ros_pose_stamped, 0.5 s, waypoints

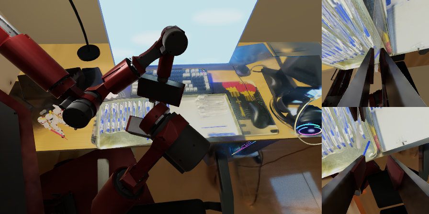R 371 2 101, 15 19 -97, 75 -66 -1, 36. L 410 97 67, -32 -33 -89, 70 -71 1, 8. Camera 274 -154 614, 27 43 -86, 88 -47 4
right_pose: {position: {x: 0.3710, y: 0.0016, z: 0.1010}, orientation: {x: -0.903, y: -0.411, z: -0.110, w: 0.055}}
right_gripper: {position: 0.0361}
left_pose: {position: {x: 0.4101, y: 0.0970, z: 0.0673}, orientation: {x: 0.899, y: 0.369, z: -0.216, w: 0.092}}
left_gripper: {position: 0.0083}

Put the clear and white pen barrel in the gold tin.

right_pose: {position: {x: 0.3709, y: 0.0016, z: 0.1010}, orientation: {x: -0.903, y: -0.411, z: -0.109, w: 0.055}}
right_gripper: {position: 0.0365}
left_pose: {position: {x: 0.3559, y: 0.1551, z: 0.0638}, orientation: {x: 0.915, y: 0.321, z: -0.231, w: 0.078}}
left_gripper: {position: 0.0000}
